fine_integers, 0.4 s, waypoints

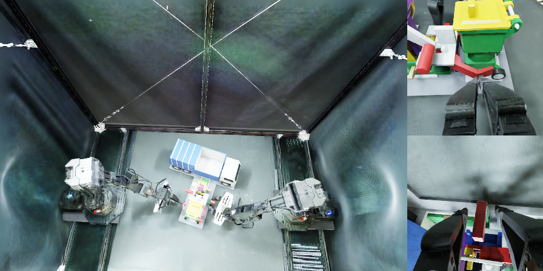R 15 -66 27, 35 39 -85, -90 40 -19, 33. L -2 92 73, -24 -87 -43, -96 27 0, 0. Camera -218 11 1257, 44 -2 -90, 3 -100 3
1536,-6648,2701,-14732,21374,1732,3323,-202,9233,7311,12792,-16806,8063,0

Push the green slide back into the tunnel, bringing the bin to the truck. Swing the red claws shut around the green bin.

1604,-6994,2722,-14751,21365,1662,3214,-203,9210,7307,12792,-16807,8061,0
